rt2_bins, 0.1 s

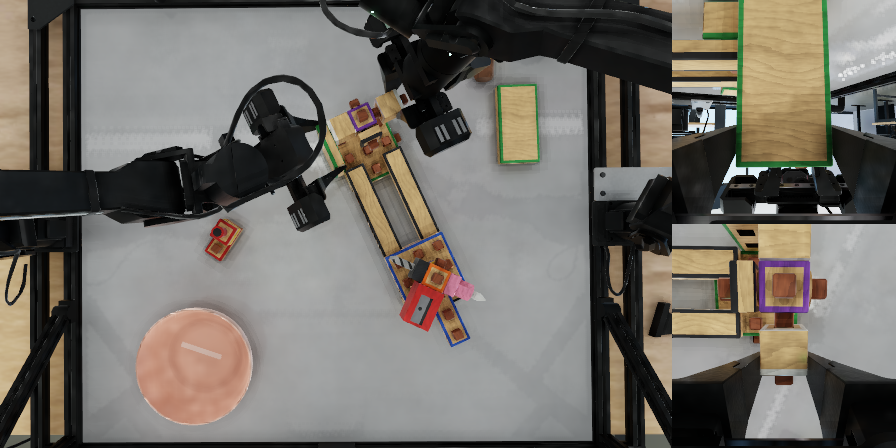R 169 -88 116, -11 23 -97, 91 42 0, 31. L 108 7 108, 36 -79 -50, 91 41 1, 63. Camera -5 -6 716, 1 1 -100, -1 -100 -1

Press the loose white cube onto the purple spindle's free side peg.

0 128 129 128 128 128 128 255 128 128 128 128 128 128 184
